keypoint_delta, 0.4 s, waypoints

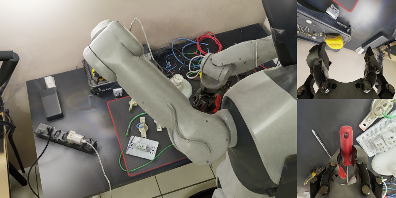R 208 1080 676, -12 98 -17, -81 0 59, 24. L -177 951 771, -20 97 16, -61 0 -80, 84. Camera 1119, 0 82 57, 100 0 0

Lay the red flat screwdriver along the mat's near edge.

R500490500481500514519500486 L501500501497500494502501502
